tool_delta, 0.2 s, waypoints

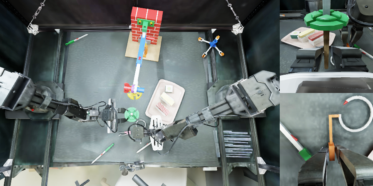R 66 858 3, -23 97 1, -1 -2 100, 7. L -30 781 79, 96 27 1, 0 2 -100, 10. Camera 877, 1 97 23, 100 -1 0

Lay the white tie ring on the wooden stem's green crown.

R514492444501503500493 L500500500500500500490
